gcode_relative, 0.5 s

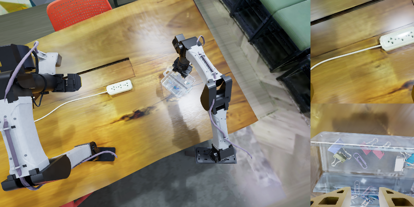R 438 -137 62, -3 0 -100, -60 -80 2, 26. L 270 356 312, 47 -1 -88, 1 -100 1, 94. Camera 14 -1 855, 30 1 -95, 1 -100 0

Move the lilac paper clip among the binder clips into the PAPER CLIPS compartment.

T1 G91 G1 X-2.8 Y3.6 Z-13.5 A-0.8 B0.3 C-0.6 S24.5
T2 G91 G1 X0.0 Y0.0 Z0.0 A0.0 B0.0 C0.0 S94.0
